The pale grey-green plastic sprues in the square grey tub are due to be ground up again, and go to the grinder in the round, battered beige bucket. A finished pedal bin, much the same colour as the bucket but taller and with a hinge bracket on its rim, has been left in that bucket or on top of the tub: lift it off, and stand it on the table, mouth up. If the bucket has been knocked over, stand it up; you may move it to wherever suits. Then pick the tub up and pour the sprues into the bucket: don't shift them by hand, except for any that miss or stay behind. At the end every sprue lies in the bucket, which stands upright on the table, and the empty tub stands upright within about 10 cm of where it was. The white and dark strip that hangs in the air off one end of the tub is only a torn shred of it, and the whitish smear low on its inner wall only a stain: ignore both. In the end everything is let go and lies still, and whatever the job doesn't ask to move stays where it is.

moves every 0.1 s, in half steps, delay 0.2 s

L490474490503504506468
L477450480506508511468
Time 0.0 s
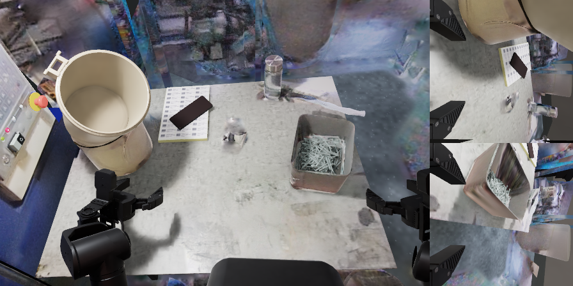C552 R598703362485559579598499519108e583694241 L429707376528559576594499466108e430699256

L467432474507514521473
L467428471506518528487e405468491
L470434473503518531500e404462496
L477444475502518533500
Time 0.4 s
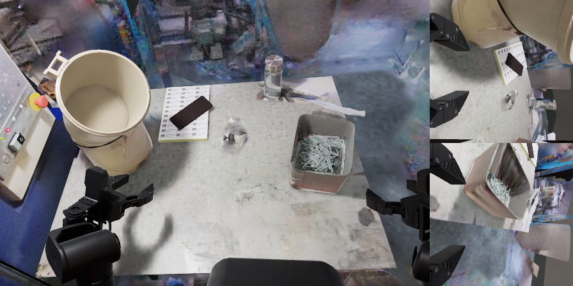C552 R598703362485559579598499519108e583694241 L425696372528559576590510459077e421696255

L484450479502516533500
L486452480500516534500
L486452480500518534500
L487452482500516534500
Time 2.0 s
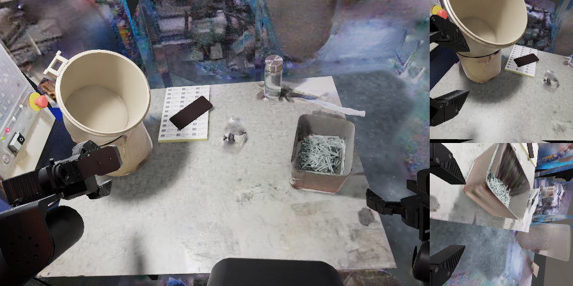C552 R598703362485559579598499519108e583694241 L415655360491575566521566428076e373640265

L500454523488508533500
L503458528486508531500
L505456544486504526500e544374540
L509460554483500517500e553392549
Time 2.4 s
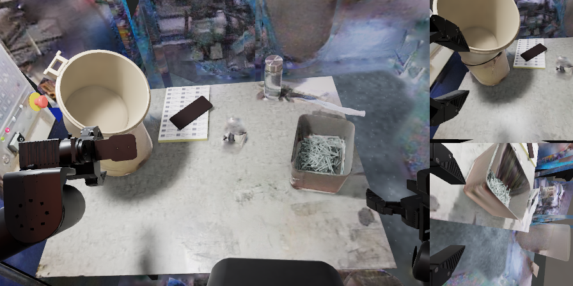C552 R598703362485559579598499519108e583694241 L416647363477577559500561420076e373613272

L505470541492498509500
L502486524
L503498514497498497500
L504496513
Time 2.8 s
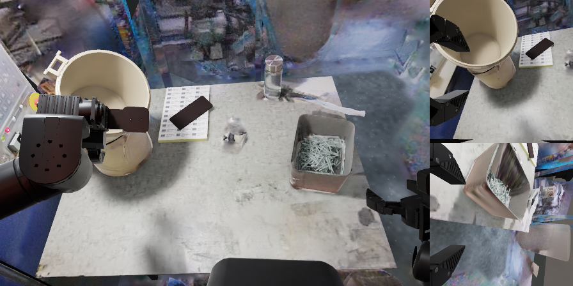C552 R598703362485559579598499519108e583694241 L417640371469579553494553416076e381595279

L503494511
L501498507
L500500503
hold
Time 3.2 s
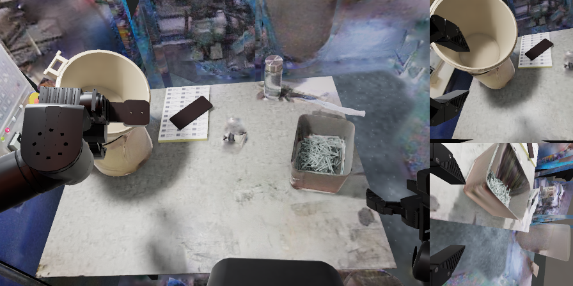C552 R598703362485559579598499519108e583694241 L417640373470580551495553415076e383594281

hold
L496512510497500500500
L492526520
L485542527
L481552531
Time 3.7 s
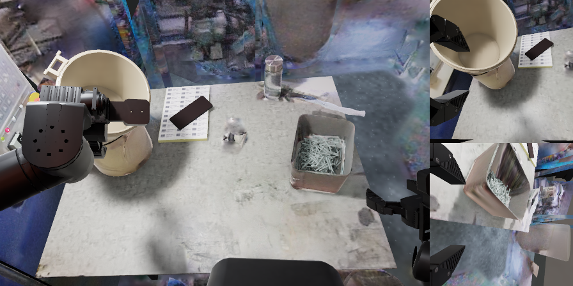C552 R598703362485559579598499519108e583694241 L417641375470581551495552415076e383594282

L478556531
L479558530
L483546523
L489532514
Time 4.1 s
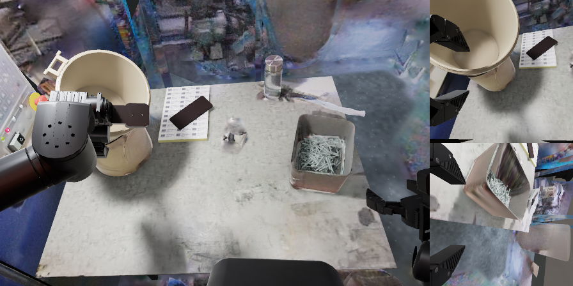C552 R598703362485559579598499519108e583694241 L413651381470580551495552415076e383598285

L494514509499498499460
L499506501499498499460
L500500500500500500460
L500500500500500500460
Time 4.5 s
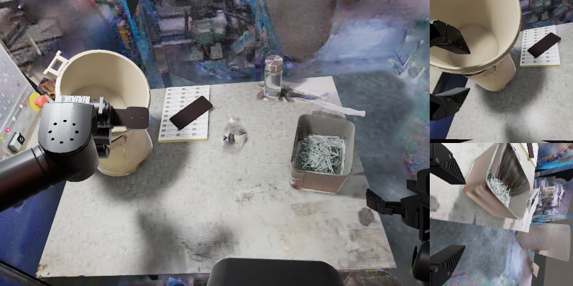C552 R598703362485559579598499519108e583694241 L411656384470581550496551414058e383600287

L500500500500500500462
L500500500500500500474
L499500501501500501489
L499498501501500501489
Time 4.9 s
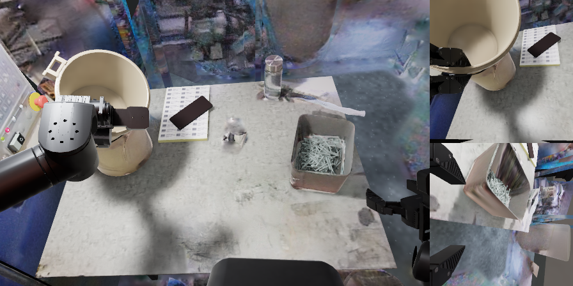C552 R598703362485559579598499519108e583694241 L411657384470582550496551414011e383600287

L499498501500500500489
L499478501
L500458500
L501440504
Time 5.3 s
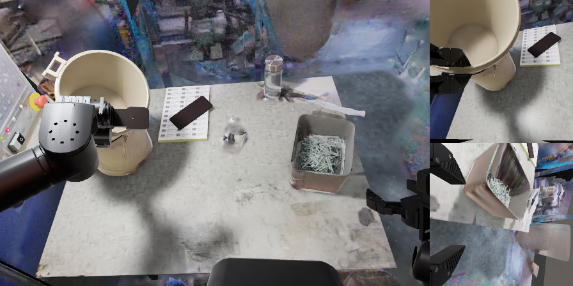C552 R598703362485559579598499519108e583694241 L411656384470582549496550414011e383599287

L501432507
L500452506
L500478506
L500494503
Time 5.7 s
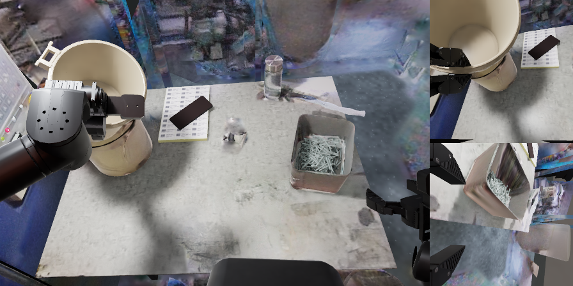C552 R598703362485559579598499519108e583694241 L411647384470582549496550413011e384596286

L500494503
L500494503
L500494503
L500494503
L501496501
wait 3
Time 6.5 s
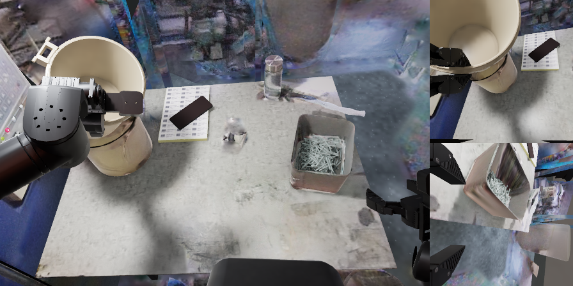C552 R598703362485559579598499519108e583694241 L411646384470582549496551414011e383596285

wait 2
L507476501507502493490
L516454504515504484490
L535442493521506479490
L551444477521506476490
L558458467520506477490
L556470463518506481490
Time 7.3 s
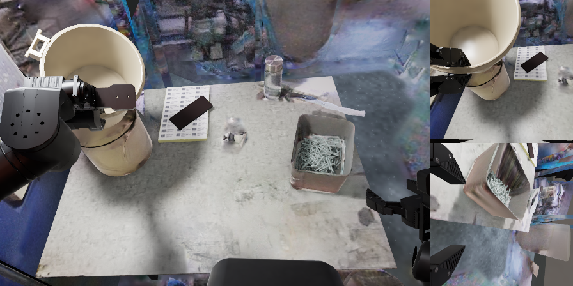C552 R598703362485559579598499519108e583694241 L416637383481579559500560420012e380599281

L557484455511506486490
L556490451510506487490
L553494448505506486490
L550498446500508483490
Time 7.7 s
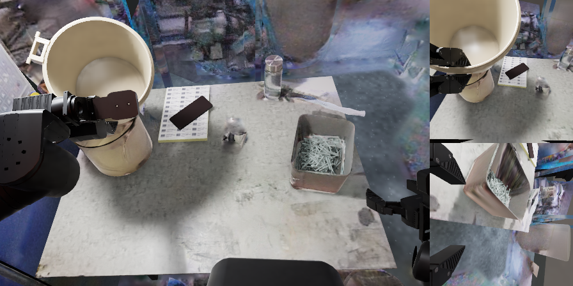C552 R598703362485559579598499519108e583694241 L427631375493574567506568427012e377603277

L545502446496508482490
L540504444493508482490
L536510443490508482490
L532514442488508483490
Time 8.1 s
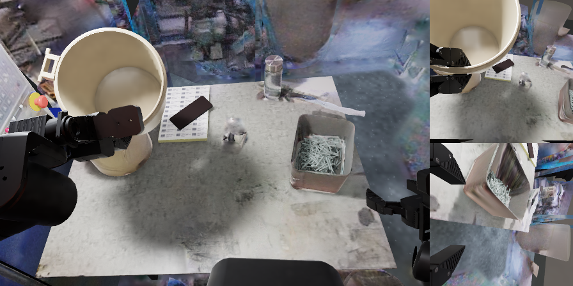C552 R598703362485559579598499519108e583694241 L438632363506575566511565425012e375607274

L523524439484508485490
L518528439483508486490
L511538440479506488490
L505542443477506489490
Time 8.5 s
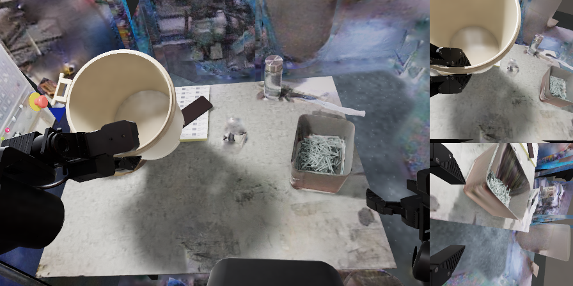C552 R598703362485559579598499519108e583694241 L443636350518580557514555418012e373612271

L498550448474504492490
L495556453472504495490
L494564458469502495490
L494568460467502496490
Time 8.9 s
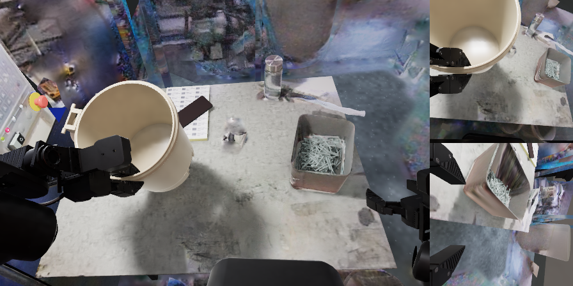C552 R598703362485559579598499519108e583694241 L444645339525587542515539409012e371619268

L494570469469500500490
L495570476472498503490
L497544483482498502490
L498538490487498504490
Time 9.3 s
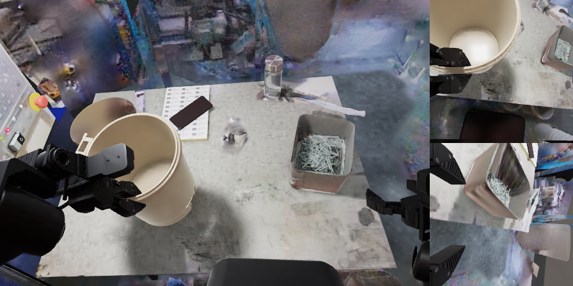C552 R598703362485559579598499519108e583694241 L442658332526594523515519403012e371622267

L499542493489498506490
L500544489489498506490
L500534492492498506490
L501528493494500503490
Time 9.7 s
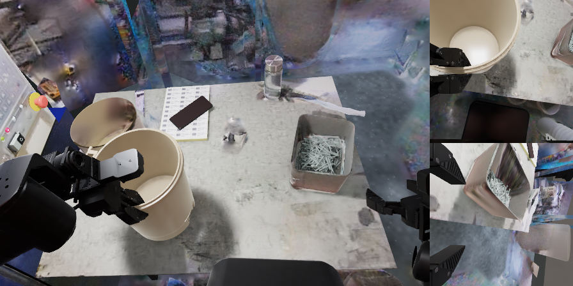C552 R598703362485559579598499519108e583694241 L442666331522596516517512402012e372621269

L501524493
L503522491
L503520494
L503518494
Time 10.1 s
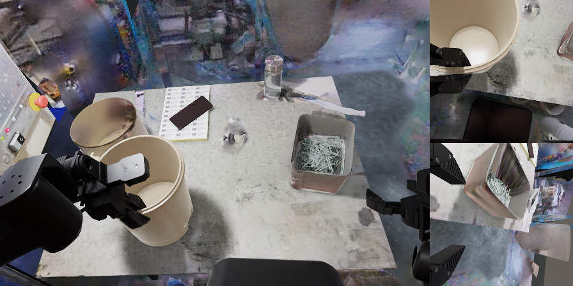C552 R598703362485559579598499519108e583694241 L441670330520597514518510402012e372620270

L503518494
L503518494
L503514494
L503508494
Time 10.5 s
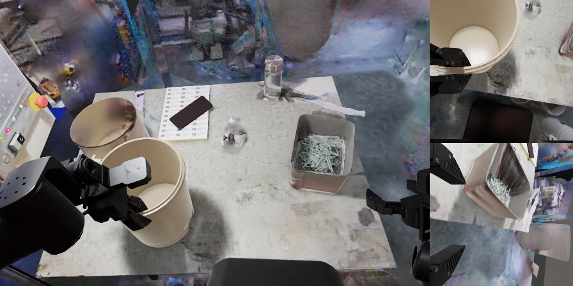C552 R598703362485559579598499519108e583694241 L441673330520597514518510402012e372621270

L503504494
L503504494
L503504494
L501504496
hold
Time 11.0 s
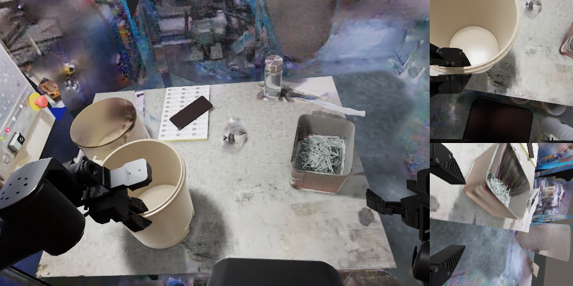C552 R598703362485559579598499519108e583694241 L441674330520597513517510402012e372622270

hold
hold
hold
L500500500499500501525
L500500500499500501525
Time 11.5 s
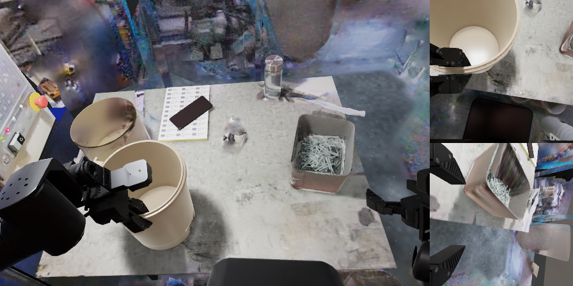C552 R598703362485559579598499519108e583694241 L442675330521597513517509402012e372622270

L500500500500500500520
L500500500500500500508
hold
hold
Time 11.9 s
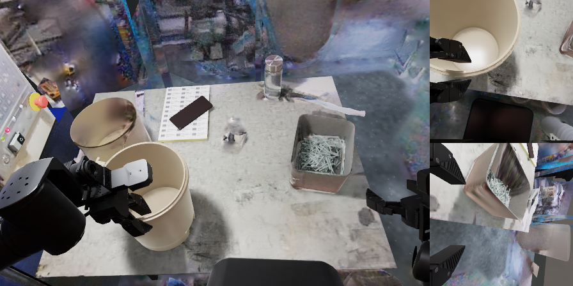C552 R598703362485559579598499519108e583694241 L442674330520597513517510402034e372621270

hold
hold
L493470496499500499520
L487440493499500499520
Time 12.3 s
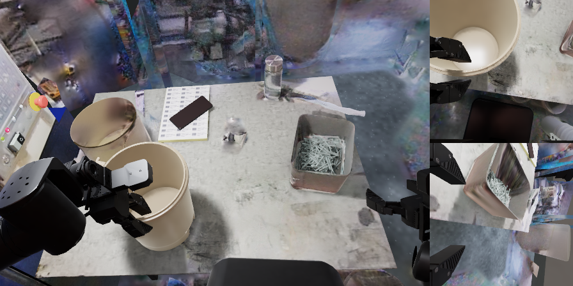C552 R598703362485559579598499519108e583694241 L442675330520597513517509402035e372621270

L482416496500498503515
L477404495501498507506
L475432523503492517522
L474466547502484524521
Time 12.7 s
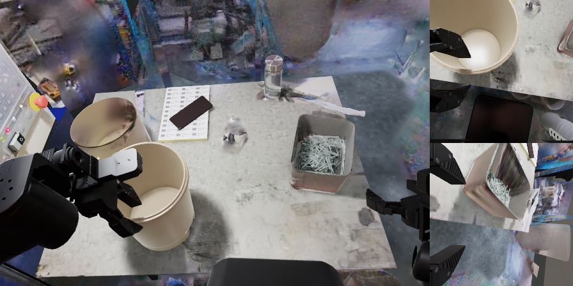C552 R598703362485559579598499519108e583694241 L439662328519598511516508402054e372618271

L472488557500480520515
L472498563503480514506
L470504565502482510500e523452522
L471504564501482507500e523458520
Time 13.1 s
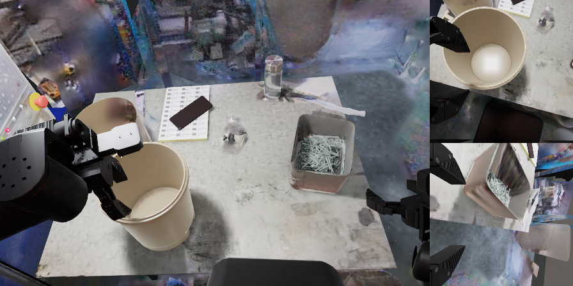C552 R598703362485559579598499519108e583694241 L433654337504599514526513404074e376606277

L465498567504482504500
L468504564503484503500
L468508564503486500500
L468508564503486500500
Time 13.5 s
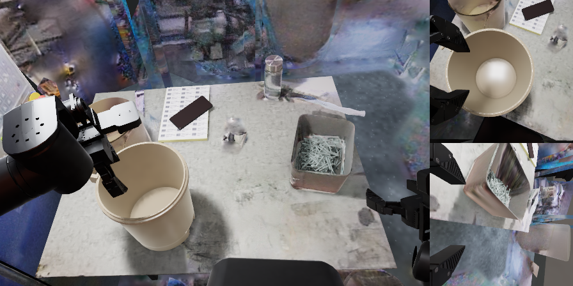C552 R598703362485559579598499519108e583694241 L427655351497599517536517408075e380600282

L467508563503486497500
L467508563504488496500
L467510563503486494500
L468510561501486493500e513496521
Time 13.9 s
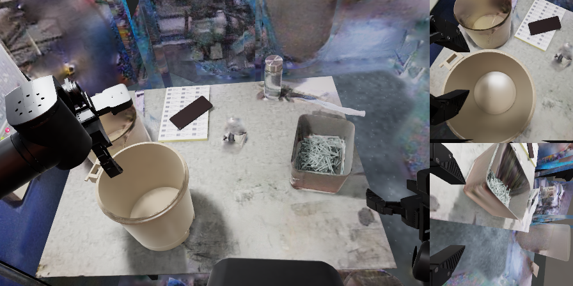C552 R598703362485559579598499519108e583694241 L420656364496598519545519413075e383600287

L467512563503486491500e513498521
L461512563504484490500
L465518561503484489500
L468520561501484487500
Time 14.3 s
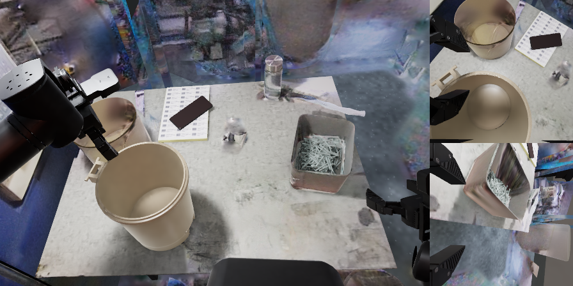C552 R598703362485559579598499519108e583694241 L414658377500598521554518418075e385600291

L474526561501484484500
L477528555503484486500
L485522536501490490500
L493520527500494492500
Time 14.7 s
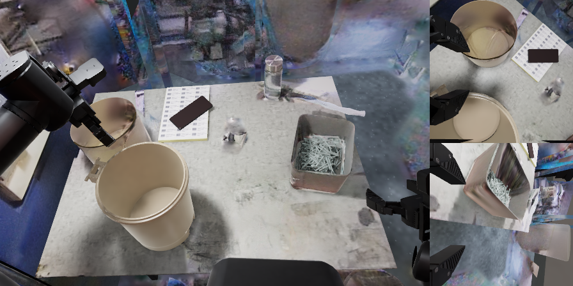C552 R598703362485559579598499519108e583694241 L408662390507597523565514425075e388603297

L495522528501494490500
L495522526500494492500
L495518520500496494500
L499514516500498494500
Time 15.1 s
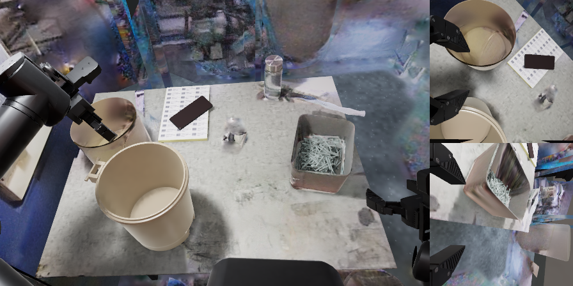C552 R598703362485559579598499519108e583694241 L407666396512596525569509428075e390606301

L499514513
L500512511500500497500
L502512510501500496500
L500512508
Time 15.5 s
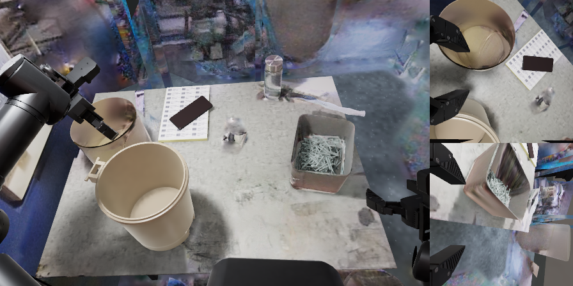C552 R598703362485559579598499519108e583694241 L407668399515596525570507429075e392607303

L499512507499498496500
L500510506
L500506503
hold
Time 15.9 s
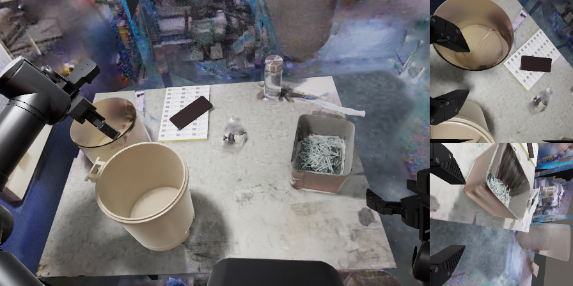C552 R598703362485559579598499519108e583694241 L407670401518595525571505430075e393609304

hold
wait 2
L503518503
L506536508503500500500
L507556513
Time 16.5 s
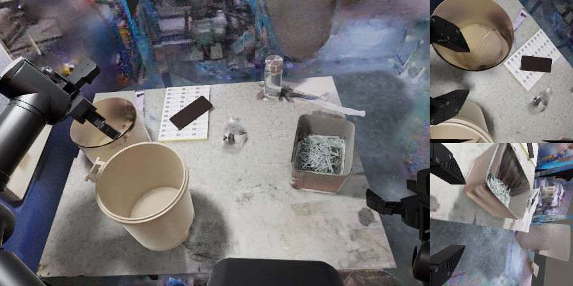C552 R598703362485559579598499519108e583694241 L407671401518595525571505430075e393609305

L510564513
L510568515
L512568517
L509554511
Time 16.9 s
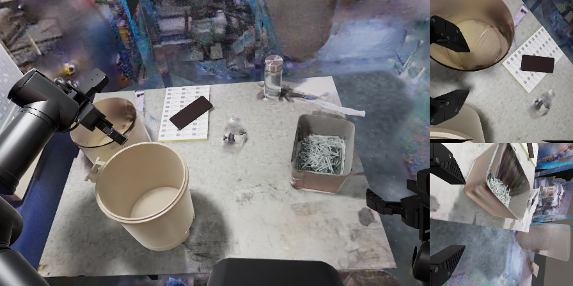C552 R598703362485559579598499519108e583694241 L409682404518595526571506430075e394614306

L504538507
L501516504501500499460
L499506501501500499460
L497500500500500500460
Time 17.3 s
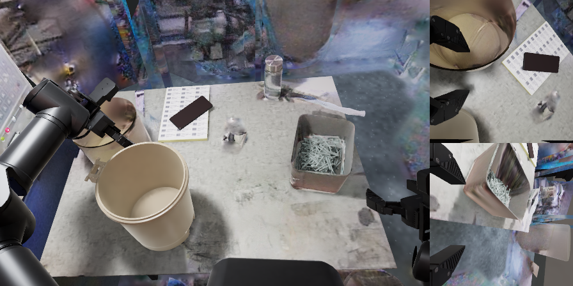C552 R598703362485559579598499519108e583694241 L411692407518595526571506430071e396618309

L500500500500500500460
L500500500500500500463
L499502499500500500475
L499502499500500500491
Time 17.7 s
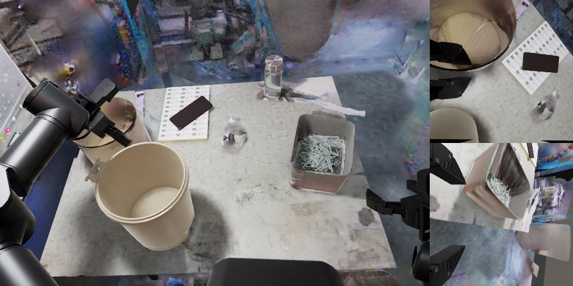C552 R598703362485559579598499519108e583694241 L411692407519595527571506430017e396618309

hold
hold
hold
L500480500
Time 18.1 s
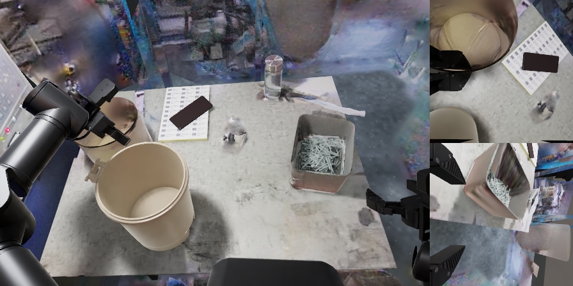C552 R598703362485559579598499519108e583694241 L411692407519595527571506430005e396618309

L500460500
L500440506
L503430508
L501454507
L499478507
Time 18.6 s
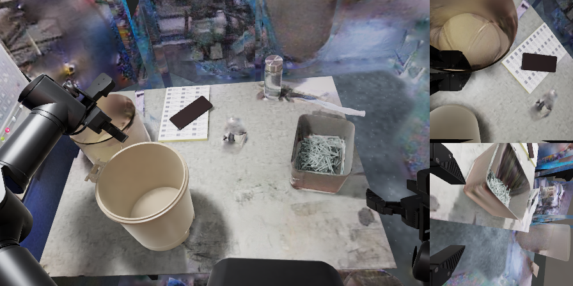C552 R598703362485559579598499519108e583694241 L410685406519595525571505430005e396615309

L500492503
L501492504
L501492504
L501492504
L501492504
L500494503
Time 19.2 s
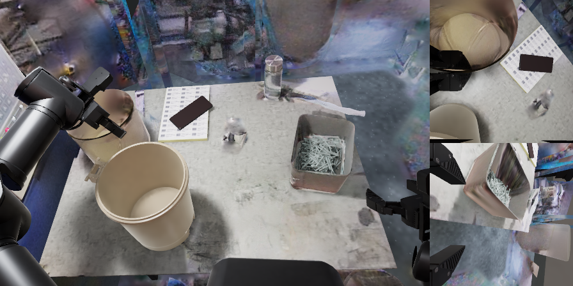C552 R598703362485559579598499519108e583694241 L410682406519595526571505430005e396614309

hold
hold
hold
hold
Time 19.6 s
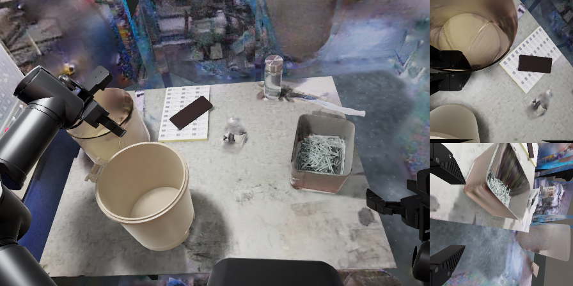C552 R598703362485559579598499519108e583694241 L410681407519595526571506430005e396613308

L517484500506504494496
L534468500510510490496
L555466495511522489496
L568476491511530491496
L575488486508532494496
L573492488507530496496
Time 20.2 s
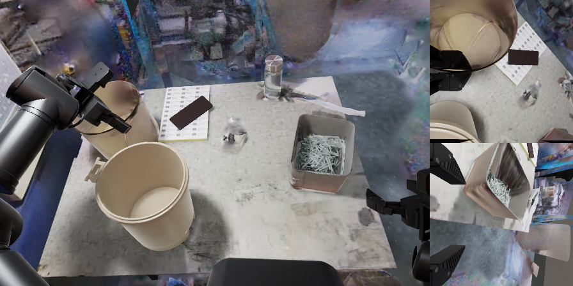C552 R598703362485559579598499519108e583694241 L418676406527591530564506423005e393613306

L573496488506526497496
L572500486506524497496
L575502486506526500496
L576502485506526500496
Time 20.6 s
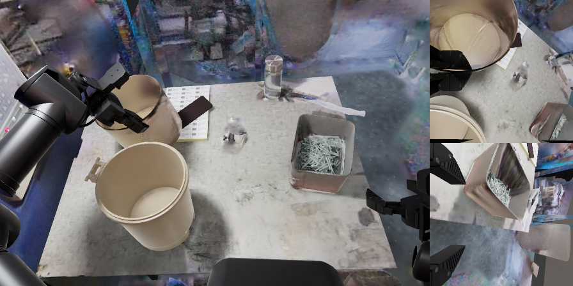C552 R598703362485559579598499519108e583694241 L433674404536589528547509412005e392613305

L575504481503524500496
L573506479503524500496
L573506476504526501496
L572508472503526503496
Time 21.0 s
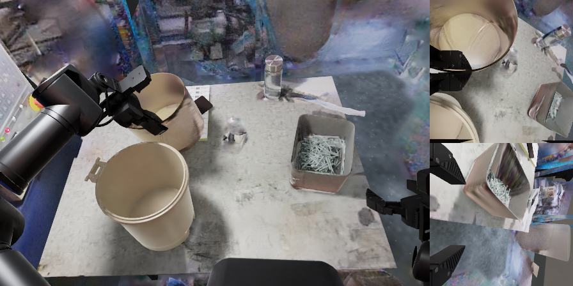C552 R598703362485559579598499519108e583694241 L447674401541588525531512406005e394614306

L569508469503526503496
L569510467501526504496
L565512462500528506496
L565514460500530506496
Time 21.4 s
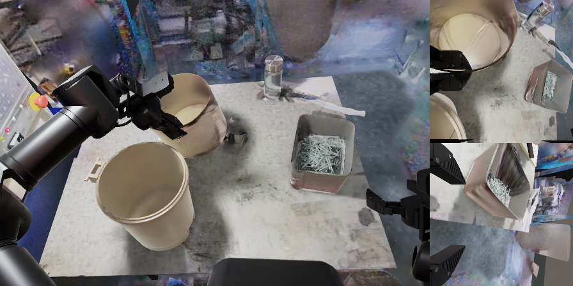C552 R598703362485559579598499519108e583694241 L461675396543588520513515402005e397613309

L560516455499532507496
L557518453497534509496
L557520453497528509496
L555524455494522509496
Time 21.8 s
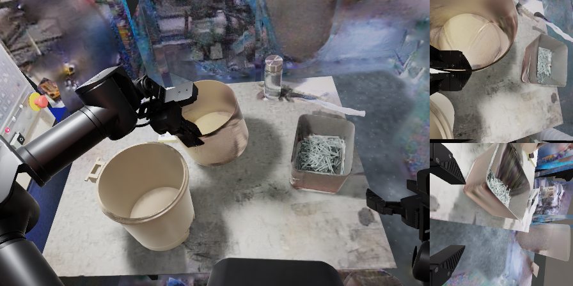C552 R598703362485559579598499519108e583694241 L474677388542590510490516402005e401612312

L532516470494512506496
L525522477494506506496
L525528477494504509496
L531528474492504509496
